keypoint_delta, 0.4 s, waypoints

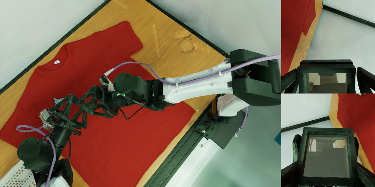R -174 570 134, -95 28 -16, 31 93 -18, 68. L -210 582 145, 34 12 93, -27 -94 21, 80. Camera 747, 0 95 30, 100 0 0

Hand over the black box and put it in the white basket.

R500500499502505501498494503 L500499500504513497496484504
